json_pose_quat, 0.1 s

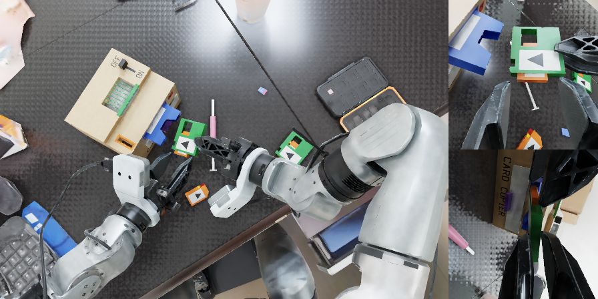R 287 -55 104, 70 60 -39, 17 39 90, 8. L 275 -9 92, 57 -73 -39, -60 -69 41, 37. Camera 142 -47 720, 19 -6 -98, -35 -94 -1
{"right": {"position": [0.287, -0.055, 0.104], "rotation": [0.279, 0.277, 0.786, 0.477], "gripper": 0.008}, "left": {"position": [0.275, -0.009, 0.092], "rotation": [0.349, 0.813, -0.185, 0.429], "gripper": 0.037}}

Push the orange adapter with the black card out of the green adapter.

{"right": {"gripper": 0.000}, "left": {"rotation": [0.348, 0.813, -0.185, 0.429], "gripper": 0.034}}
